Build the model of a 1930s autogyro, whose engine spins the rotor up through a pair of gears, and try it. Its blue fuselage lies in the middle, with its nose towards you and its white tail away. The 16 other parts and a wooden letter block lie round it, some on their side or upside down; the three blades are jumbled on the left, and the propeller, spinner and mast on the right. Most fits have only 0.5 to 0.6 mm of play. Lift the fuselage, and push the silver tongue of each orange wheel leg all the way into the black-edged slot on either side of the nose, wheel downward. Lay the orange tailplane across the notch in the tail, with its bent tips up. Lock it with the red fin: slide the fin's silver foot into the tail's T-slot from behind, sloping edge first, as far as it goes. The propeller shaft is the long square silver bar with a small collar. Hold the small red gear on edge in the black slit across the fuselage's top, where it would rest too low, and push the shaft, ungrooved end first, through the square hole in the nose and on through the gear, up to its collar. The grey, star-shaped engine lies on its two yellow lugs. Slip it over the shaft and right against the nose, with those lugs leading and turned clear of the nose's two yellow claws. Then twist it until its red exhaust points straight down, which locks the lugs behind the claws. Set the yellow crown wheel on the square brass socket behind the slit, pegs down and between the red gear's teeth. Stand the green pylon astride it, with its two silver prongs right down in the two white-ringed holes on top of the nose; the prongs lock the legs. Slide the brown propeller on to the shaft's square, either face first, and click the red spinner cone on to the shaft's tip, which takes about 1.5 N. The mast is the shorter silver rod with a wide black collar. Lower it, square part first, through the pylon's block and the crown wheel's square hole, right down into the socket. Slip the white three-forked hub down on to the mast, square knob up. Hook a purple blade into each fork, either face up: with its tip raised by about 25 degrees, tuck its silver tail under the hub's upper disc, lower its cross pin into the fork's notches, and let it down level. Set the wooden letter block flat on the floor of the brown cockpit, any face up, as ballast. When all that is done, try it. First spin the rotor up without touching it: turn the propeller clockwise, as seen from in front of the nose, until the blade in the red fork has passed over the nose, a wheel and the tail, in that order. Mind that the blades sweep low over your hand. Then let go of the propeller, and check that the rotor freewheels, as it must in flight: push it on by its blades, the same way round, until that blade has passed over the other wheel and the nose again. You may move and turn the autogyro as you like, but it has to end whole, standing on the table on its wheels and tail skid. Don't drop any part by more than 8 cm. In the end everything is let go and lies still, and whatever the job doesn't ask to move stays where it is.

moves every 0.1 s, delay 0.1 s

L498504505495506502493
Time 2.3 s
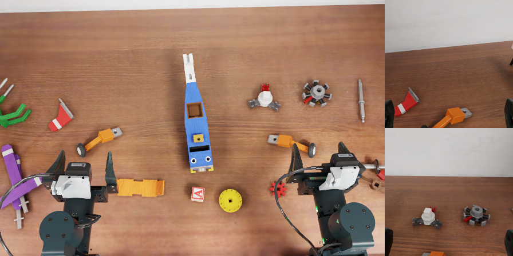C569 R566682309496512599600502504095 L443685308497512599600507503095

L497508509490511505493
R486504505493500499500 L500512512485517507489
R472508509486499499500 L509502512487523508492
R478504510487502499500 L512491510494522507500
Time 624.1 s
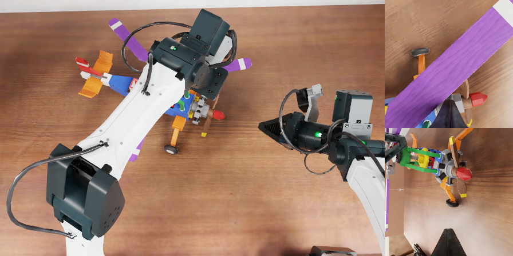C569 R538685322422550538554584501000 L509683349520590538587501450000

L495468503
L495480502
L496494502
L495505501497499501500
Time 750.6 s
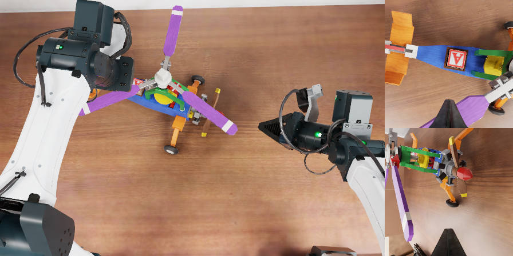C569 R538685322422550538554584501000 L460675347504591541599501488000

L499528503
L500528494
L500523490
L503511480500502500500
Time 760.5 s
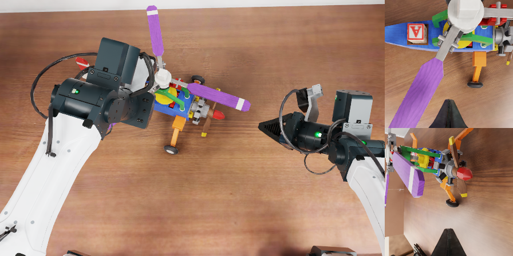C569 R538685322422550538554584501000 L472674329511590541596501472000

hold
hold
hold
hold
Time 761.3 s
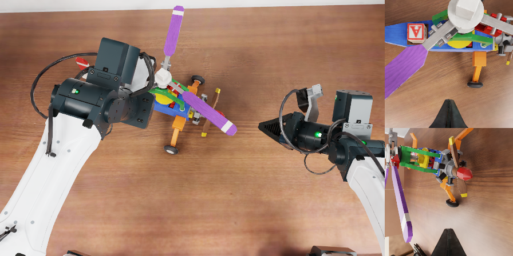C569 R538685322422550538554584501000 L472674329511590541596501472000

hold
L492490510500497500500
L484479520500494500500
L480485529501492500500
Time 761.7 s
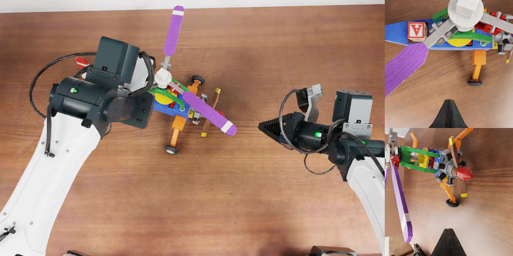C569 R538685322422550538554584501000 L471671329511590541596501473000

L479503529500492500500
L482516523497493501500
L486514521498495500500
L490512519499496500500
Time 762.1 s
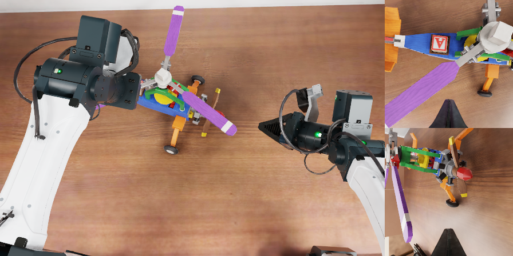C569 R538685322422550538554584501000 L465669336507590543598501481000

L492512516499497500500
L494513513
L494514512499498500500
L494514512
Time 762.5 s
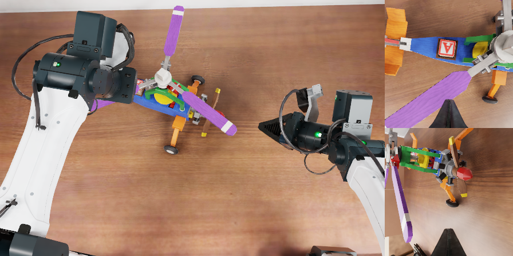C569 R538685322422550538554584501000 L462671340506590544599501484000

L494516510498498500500
L494519509497498500500
L496519507497498500500
L497518504496499500500
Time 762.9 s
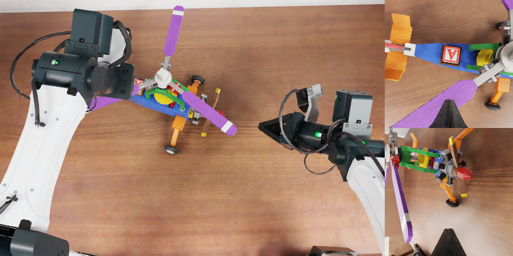C569 R538685322422550538554584501000 L461671342506589546599501485000

L497518502496499501500
L497518502496499501500
L497518502496499501500
L498518502496499500500
L498516500496499500500
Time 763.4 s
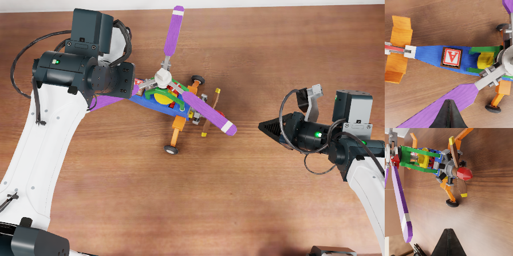C569 R538685322422550538554584501000 L461672343506589545599501486000

L498510500497499500500
L499503500
hold
hold
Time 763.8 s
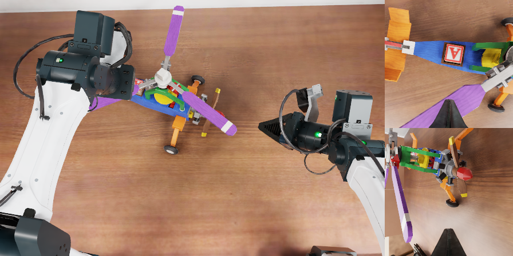C569 R538685322422550538554584501000 L461675343505590543599501486000

hold
L499490509
L497481519500498500500
L498493522
L499508519504499499500
L500521510
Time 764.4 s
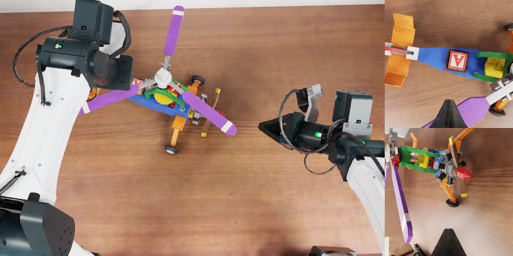C569 R538685322422550538554584501000 L460674349504590544599501488000

L500530501
L501527493
L501522489
L504512479499502500500
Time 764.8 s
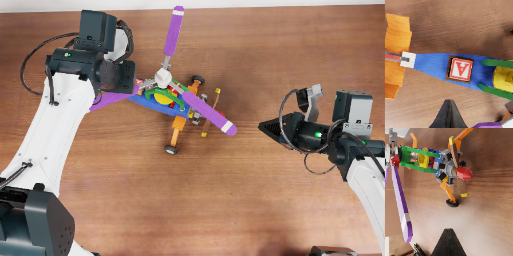C569 R538685322422550538554584501000 L460684349504590542599501488000

L507499471501503500500
L512488468503505499500
L518483469505507499500
L521486473505508499500
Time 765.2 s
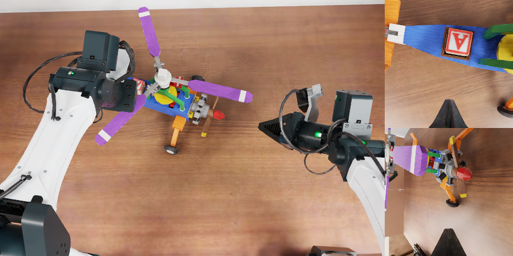C569 R538685322422550538554584501000 L460689340504592539599501486000

L522490476503508499500
L520492481503507499500
L518492484503507499500
L517491486503506499500
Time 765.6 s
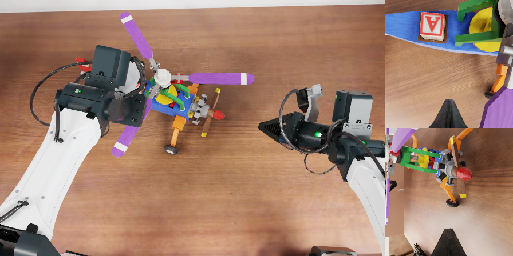C569 R538685322422550538554584501000 L466688333507591540598501479000

L517490488503506499500
L515480490503505499500
L512472491502504499500
L508460495503503499500
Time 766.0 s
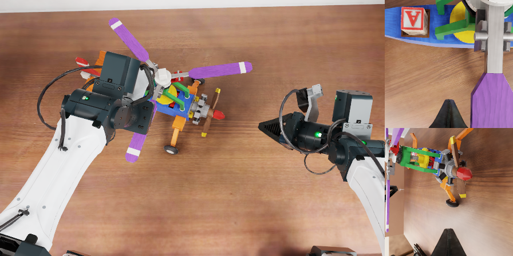C569 R538685322422550538554584501000 L470688329509592538597501474000

L508447503507502498500
L507456505507502498500
L507471503506501498500
L505482500504501499500
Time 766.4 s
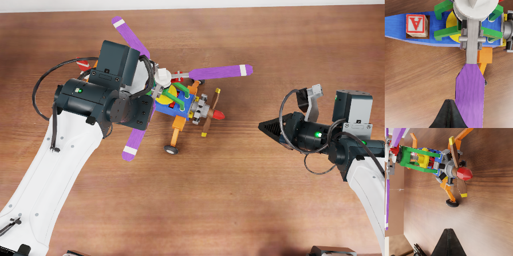C569 R538685322422550538554584501000 L471678329510592539596501473000

L505485499504501499500
L504484500504501499500
L505484500504501499500
L503485500504501499500
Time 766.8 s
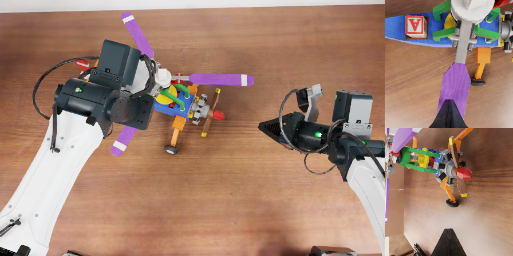C569 R538685322422550538554584501000 L471677329510592539596501472000

L502489500503501499500
L500494500
L500498500
hold
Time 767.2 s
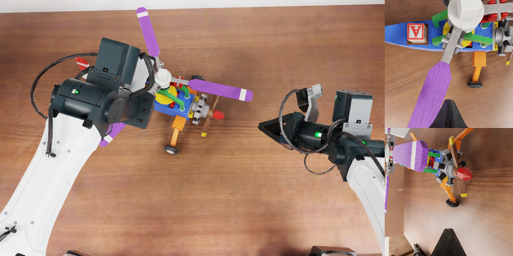C569 R538685322422550538554584501000 L472674329511590541596501472000

hold
hold
hold
hold
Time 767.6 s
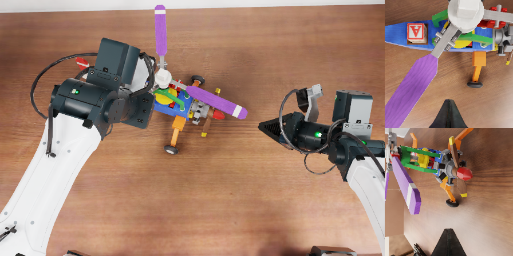C569 R538685322422550538554584501000 L472674329511590541596501472000

hold
hold
hold
hold
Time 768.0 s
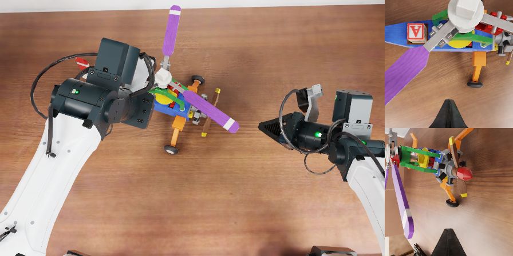C569 R538685322422550538554584501000 L472674329511590541596501472000

hold
hold
hold
hold
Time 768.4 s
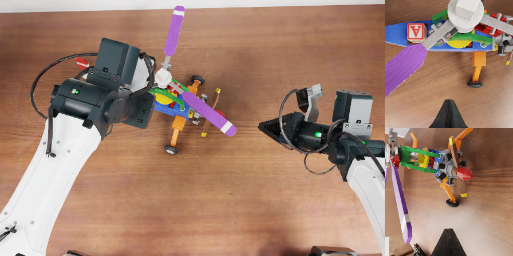C569 R538685322422550538554584501000 L472674329511590541596501472000

L492490508500497500500
L485480517500494500500
L481484526501492499500
L481501527500492500500
L484515522497494501500
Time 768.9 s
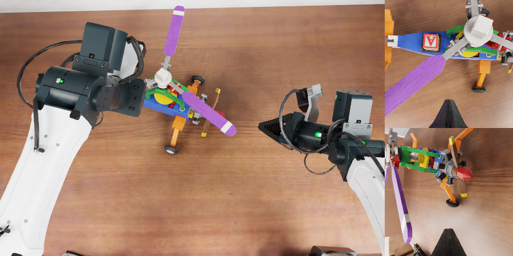C569 R538685322422550538554584501000 L468667333509589544597501477000

L489515519497495500500
L492512517499496500500
L494511514
L495512512
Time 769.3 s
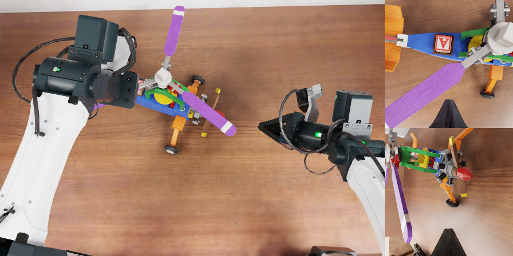C569 R538685322422550538554584501000 L464670337507590543598501482000

L495515511499497500500
L495518510498497500500
L495521508497497500500
L494523506495497501500
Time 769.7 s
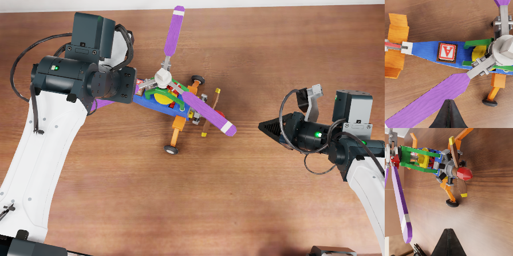C569 R538685322422550538554584501000 L463669340507588547599501484000

L495523504495498501500
L496521503495498501500
L497519502495498500500
L497519501495499500500
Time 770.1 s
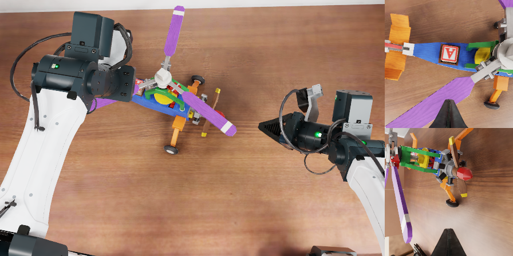C569 R538685322422550538554584501000 L462671341506589546599501484000

L497519501495499500500
L498518501496499500500
L499516501496499500500
L500509500
L500503500
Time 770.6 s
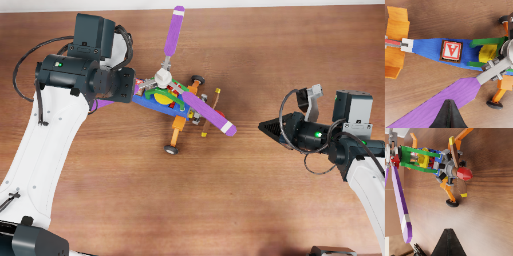C569 R538685322422550538554584501000 L461675341505590543599501485000

hold
hold
L498490511
L496479522500498500500
L496491527502497500500
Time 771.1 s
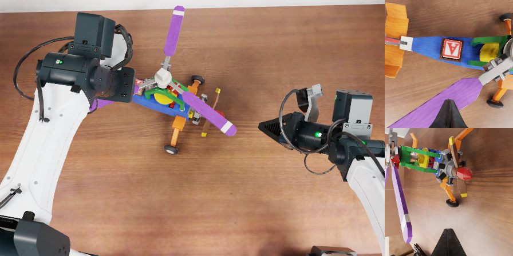C569 R538685322422550538554584501000 L460675343505592539599501486000

L497507525504498500500
L498520514503499500500
L498529505
L499529495
